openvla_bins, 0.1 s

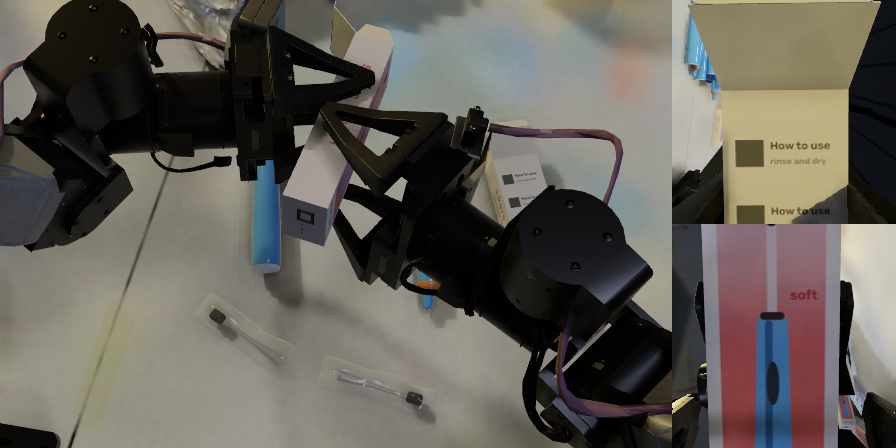R -1 -47 535, -76 -57 30, -6 53 85, 83. L 13 -90 560, 99 -6 10, 6 -52 -85, 49. Camera 724, 7 -35 -93

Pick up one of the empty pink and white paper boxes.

128 128 128 128 128 128 239 128 128 128 128 128 128 133
